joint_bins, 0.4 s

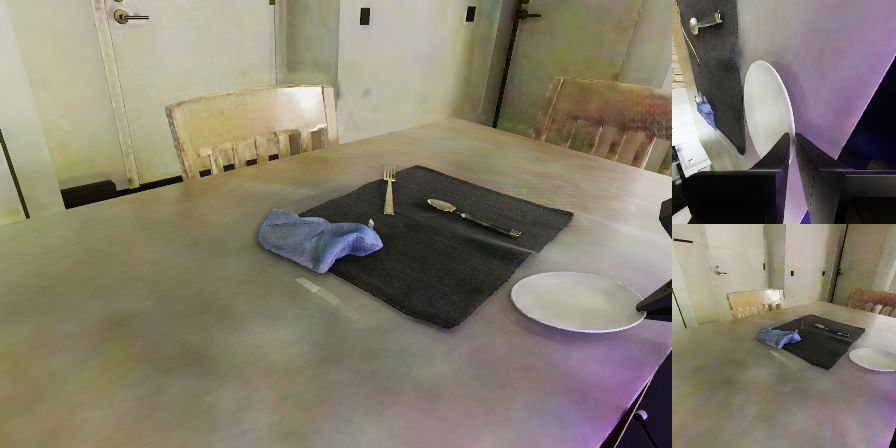R joints -9 66 10 6 -16 74, 254 7 41, 66 16 -73, -72 -16 -68, 3. Camera 194 512 331, 66 -58 -47, -64 -77 3

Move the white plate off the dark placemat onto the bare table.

128 137 124 141 128 128 0
